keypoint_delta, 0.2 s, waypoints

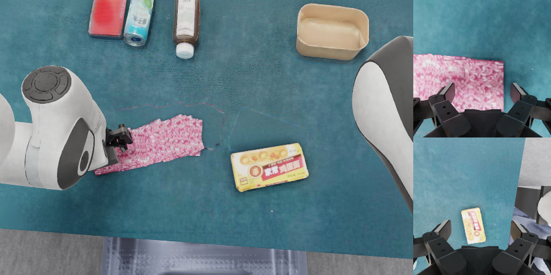R 266 568 221, 1 100 -4, 1 -4 -100, 85. L -226 846 270, 1 100 0, -95 1 -30, 80. Camera 870, 0 94 34, 100 0 0

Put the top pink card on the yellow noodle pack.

R505501501501500500505499500 L498510504504500501496501499
